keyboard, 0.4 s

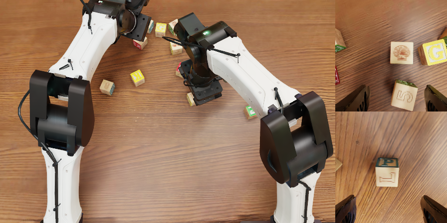R 75 814 325, -6 100 -1, 40 1 -92, 64. L -82 815 520, 19 87 45, 92 0 -38, 48. Camera 893, 0 95 31, 100 0 0

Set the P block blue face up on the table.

R> d1 f10 x1 L> d1 f9 w5
